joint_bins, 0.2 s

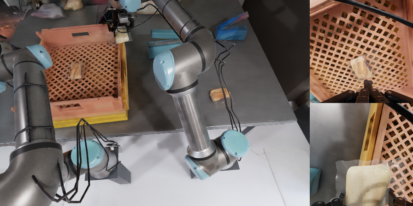R joints 115 -48 44 -89 -83 10, 647 176 253, 0 14 -99, -26 96 13, 70. L joints 111 -112 115 -117 -108 35, 378 501 344, 47 -16 -87, 32 95 0, 0. Camera -189 21 942, 48 -1 -88, -6 -100 -2

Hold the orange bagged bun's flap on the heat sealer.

139 154 87 140 129 154 203 132 129 127 130 126 133 1
